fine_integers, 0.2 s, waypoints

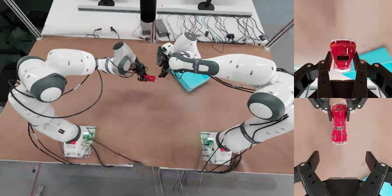R 432 -65 269, 1 35 -94, 100 -3 0, 88. L 425 35 196, -1 -45 -89, 100 -2 0, 45. Camera -153 9 1127, 40 1 -92, 4 -100 1
43224,-6529,26929,-20535,-19957,-3704,8759,42471,3486,19591,19870,19405,-4716,4488

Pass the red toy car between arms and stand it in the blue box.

43674,-3962,25133,-20223,-20013,-3901,8760,43728,2707,19098,19763,19601,-4621,438
